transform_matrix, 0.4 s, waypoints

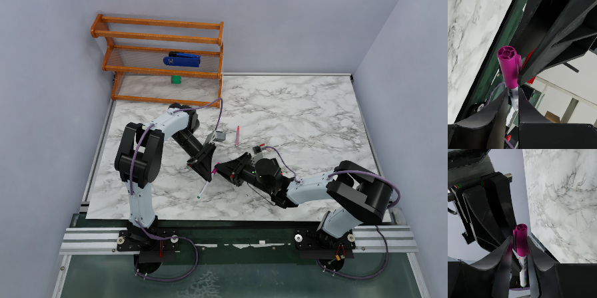R 213 61 124, 59 77 -24, -12 -21 -97, 14. L 177 94 123, -55 -67 -50, -25 -44 86, 11. Camera -171 52 941, 49 -1 -87, -1 -100 1
right matrix: 0.798 -0.120 0.591 0.213 -0.602 -0.208 0.771 0.061 0.030 -0.971 -0.239 0.124; gripper: 0.014
left matrix: 0.794 -0.250 -0.554 0.177 -0.603 -0.438 -0.667 0.094 -0.075 0.864 -0.498 0.123; gripper: 0.011

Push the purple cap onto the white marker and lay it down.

right matrix: 0.796 -0.130 0.591 0.213 -0.605 -0.209 0.768 0.060 0.024 -0.969 -0.245 0.123; gripper: 0.040
left matrix: 0.794 -0.260 -0.550 0.178 -0.605 -0.430 -0.670 0.094 -0.062 0.864 -0.499 0.123; gripper: 0.000
